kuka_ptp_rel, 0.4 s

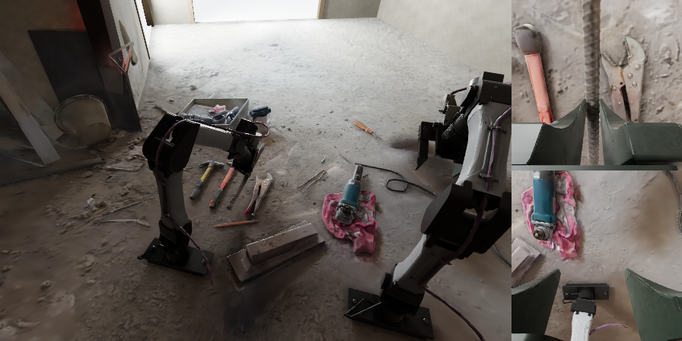R joints -12 86 111 -88 -5 -10, 273 -360 318, 46 0 -89, -2 -100 -1, 87. L joints -18 98 60 -18 -5 -9, 383 199 70, 57 -8 -82, -12 -99 2, 18. Camera -381 -52 790, 72 21 -66, 27 -96 0

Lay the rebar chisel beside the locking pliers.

L: PTP_REL {A1 -0.11, A2 3.67, A3 -3.96, A4 7.76, A5 -0.02, A6 0.11}
L: GRIP(0.0)
